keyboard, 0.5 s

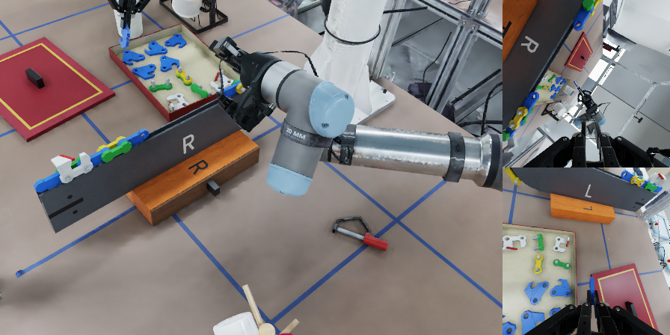R -282 721 1118, -12 88 -45, -80 -35 -49, 8. L -26 558 790, -60 21 77, -55 -81 -21, 19. Camera 904, 5 75 66, 100 -7 0

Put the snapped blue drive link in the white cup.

R> a17 r3 w140 i13 e19 l8 x8 L> x1
